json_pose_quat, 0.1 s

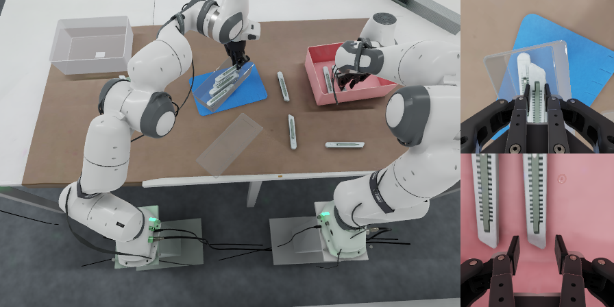R 514 -476 43, -2 -2 -100, 15 -99 2, 41. L 618 -19 79, -3 -2 -100, -79 -61 4, 22. Camera -156 20 1026, 37 0 -93, -4 -100 -2
{"right": {"position": [0.514, -0.476, 0.043], "rotation": [0.010, 0.997, 0.073, -0.010], "gripper": 0.041}, "left": {"position": [0.618, -0.019, 0.079], "rotation": [0.016, 0.897, -0.441, -0.012], "gripper": 0.022}}

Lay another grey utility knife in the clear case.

{"right": {"position": [0.521, -0.475, 0.029], "rotation": [0.002, 0.997, 0.082, -0.003]}, "left": {"position": [0.634, -0.010, 0.062], "rotation": [0.001, 0.903, -0.430, -0.004], "gripper": 0.000}}
